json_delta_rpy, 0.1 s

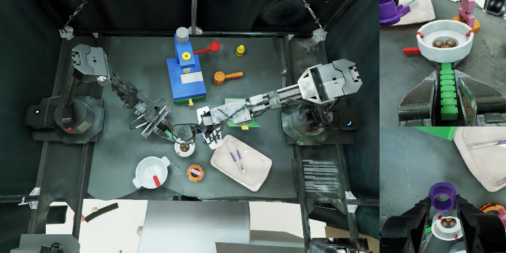R -71 -55 74, 0 7 -100, -95 -31 -2, 34. L -73 79 19, -60 -76 -24, -78 62 -1, 16. Camera -300 20 983, 27 -1 -96, 1 -100 1

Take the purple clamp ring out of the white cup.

{"right": {"position": {"x": 1.9, "y": -6.1, "z": -7.7}, "rotation": {"roll": -0.7, "pitch": -0.2, "yaw": 0.4}, "grip": 0.00}, "left": {"grip": 0.00}}
